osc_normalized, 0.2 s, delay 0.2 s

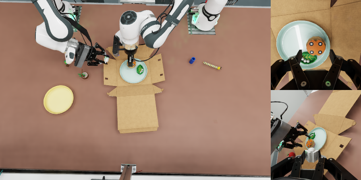R 388 -154 141, 1 79 -62, 61 -49 -62, 41. L 357 -7 82, 0 0 -100, -100 3 0, 73. Camera 838 29 927, -32 -1 -95, -2 100 0

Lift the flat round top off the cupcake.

[0.000, 0.000, 0.000, 0.000, 0.000, 0.000, 0.39, 0.000, 0.005, -0.076, 0.000, 0.000, 0.000, -0.64]
